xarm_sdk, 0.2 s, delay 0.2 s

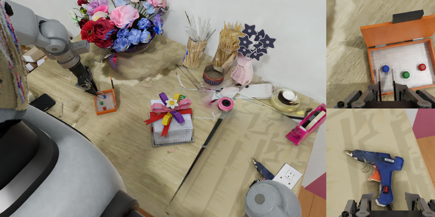R 347 -362 104, 48 -12 -87, -22 -98 1, 46. L 416 365 46, 16 -22 -96, -80 -61 1, 25. Camera -14 -225 848, 50 31 -81, 52 -85 0
right.set_servo_cartesian([346.6, -361.8, 103.5, 179.5, -29.9, -12.5])
right.set_gripper_position(385)
left.set_servo_cartesian([415.5, 365.5, 46.1, 179.5, -15.9, -52.6])
left.set_gripper_position(205)

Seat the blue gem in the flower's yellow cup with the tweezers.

right.set_servo_cartesian([346.7, -362.1, 103.4, 179.4, -29.9, -12.4])
right.set_gripper_position(396)
left.set_servo_cartesian([417.0, 364.2, 38.8, 179.5, -15.9, -52.6])
left.set_gripper_position(189)
